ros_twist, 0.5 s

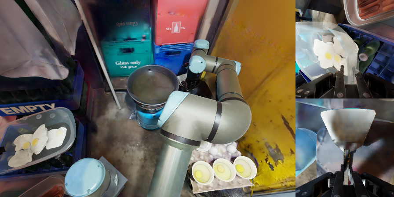R 690 166 182, -20 -13 -97, 82 -57 -9, 13. L -184 612 312, 63 -2 -78, -71 40 -58, 20. Camera 71 3 1005, 42 34 -84, 63 -78 0

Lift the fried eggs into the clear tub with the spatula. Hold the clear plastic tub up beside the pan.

right_twist: {linear: {x: 0.000, y: 0.000, z: -0.040}, angular: {x: 0.00, y: 0.00, z: 0.00}}
right_gripper: {position: 0.000}
left_twist: {linear: {x: -0.001, y: 0.001, z: -0.009}, angular: {x: 0.00, y: 0.00, z: 0.00}}
left_gripper: {position: 0.000}
